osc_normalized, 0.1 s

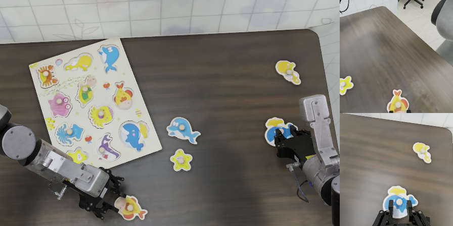R 414 -248 45, 70 11 -71, 16 -99 0, 25. L 304 123 44, -36 -61 -71, -86 51 -1, 25. Camera 163 23 978, 32 -3 -95, -8 -100 0

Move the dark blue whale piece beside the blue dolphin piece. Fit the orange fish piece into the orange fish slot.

[0.014, 0.002, -0.014, 0.000, 0.000, 0.000, 0.28, -0.014, -0.029, -0.013, 0.000, 0.000, 0.000, 0.27]
